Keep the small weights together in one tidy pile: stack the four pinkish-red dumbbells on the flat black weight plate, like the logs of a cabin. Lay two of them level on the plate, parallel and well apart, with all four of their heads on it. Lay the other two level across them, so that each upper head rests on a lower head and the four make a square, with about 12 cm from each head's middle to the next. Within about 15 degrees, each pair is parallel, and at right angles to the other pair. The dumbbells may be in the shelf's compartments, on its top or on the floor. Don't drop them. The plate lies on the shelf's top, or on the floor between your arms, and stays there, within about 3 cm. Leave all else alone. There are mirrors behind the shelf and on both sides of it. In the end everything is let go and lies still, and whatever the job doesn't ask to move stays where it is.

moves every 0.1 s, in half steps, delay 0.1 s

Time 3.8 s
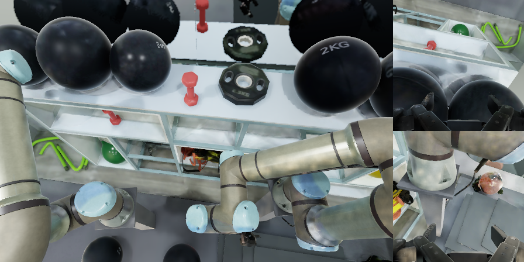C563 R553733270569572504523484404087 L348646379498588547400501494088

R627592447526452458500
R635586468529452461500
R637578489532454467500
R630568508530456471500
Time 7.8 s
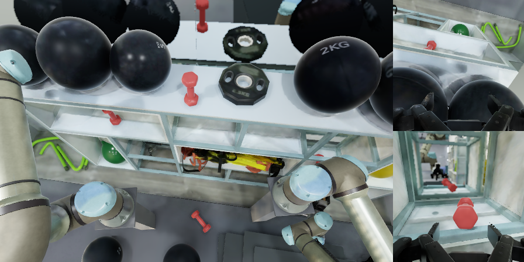C563 R662823335533523592594500467078 L348646379498588547400501494088

R513506521501502499500
R515506522503502497500
R518506528504504496500
R515506528504504496500
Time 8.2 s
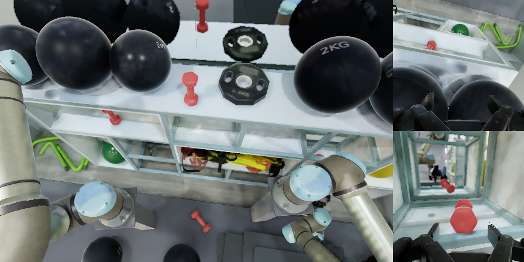C563 R664824339534522591594498465078 L348646379498588547400501494088

R512506519
R510506521
R511506524501500499500
R512506531
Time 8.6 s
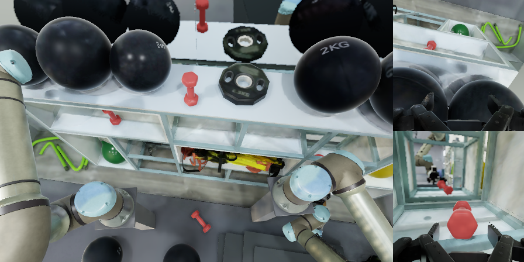C563 R667825343536519591593497464078 L348646379498588547400501494088

R512508528
R512506528
R512508525
R512506525
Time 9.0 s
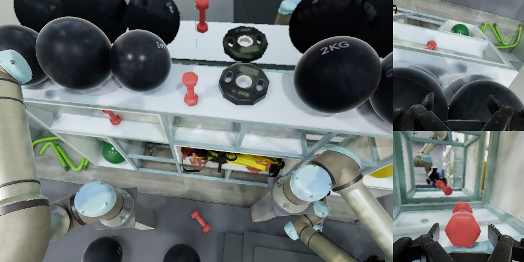C563 R669826348536519591593497464078 L348646379498588547400501494088

R508506518
R505504515500500500494
R505504513499500499494
R503502508499500499487
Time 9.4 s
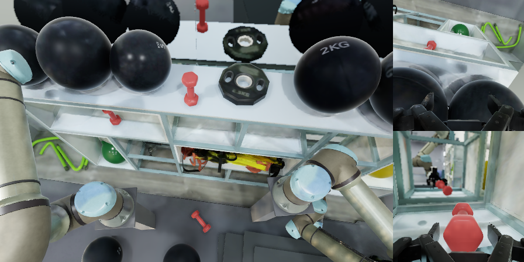C563 R670827352536519591593497464075 L348646379498588547400501494088

R501500501500500500493
R499498499501500501487
R500498500500500500493
R501498499499500499460
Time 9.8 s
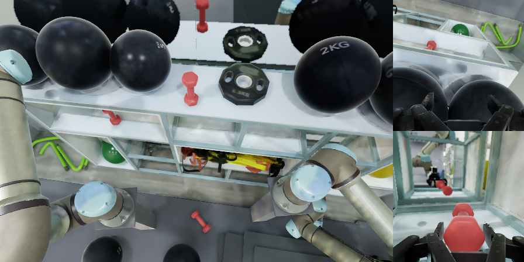C563 R670827353536519591593497464063 L348646379498588547400501494088

R501498499499500499460
R501496499500500500460
R500496500500500500460
R500490500
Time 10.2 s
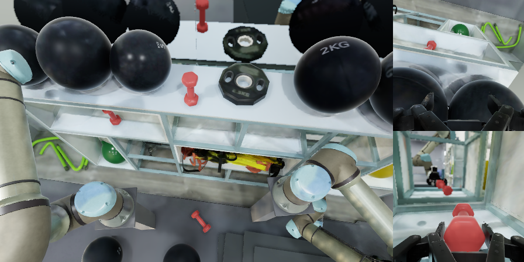C563 R671827352536519591593496464062 L348646379498588547400501494088

R500486500
R500478497
R498474493
R495468490
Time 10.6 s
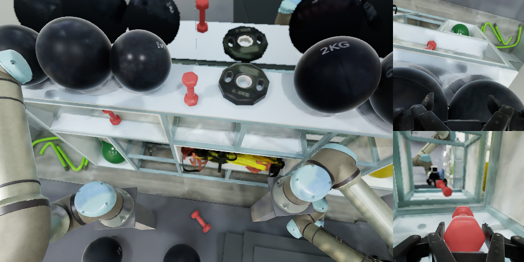C563 R670824352536519591593496464062 L348646379498588547400501494088

R495466487
R497476492
R498490496
hold
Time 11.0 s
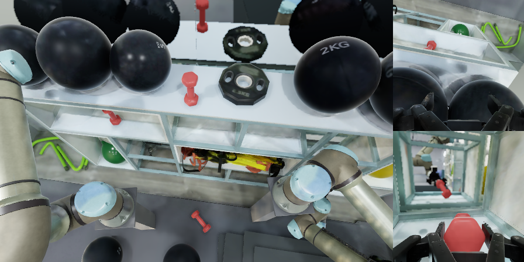C563 R670819350536519591593496464062 L348646379498588547400501494088

hold
hold
hold
R499484501504500498490
R500470500508500497490
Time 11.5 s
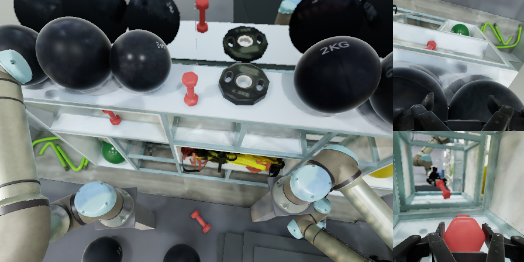C563 R670819350536519591593496464062 L348646379498588547400501494088

R500458500511500497490
R501460499510500495490
R501462499508500497490
R503466497507500496490
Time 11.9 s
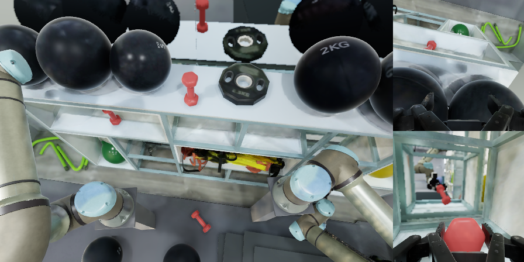C563 R670812351537512592593497464062 L348646379498588547400501494088

R501472499507500498490
R501476499506500497490
R501478499506500497490
R501478499
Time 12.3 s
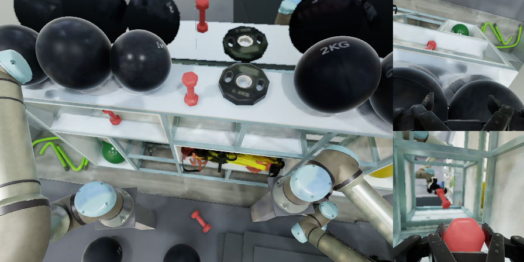C563 R670807351537508593593497464062 L348646379498588547400501494088

R501478499504500498490
R501478499
R501476499504500498490
R501472499
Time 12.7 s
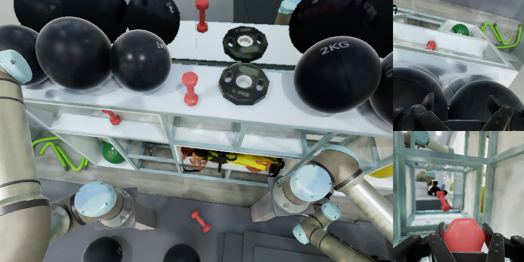C563 R670803351536505593593497464062 L348646379498588547400501494088

R500468497
R498464496
R497464492
R497464486
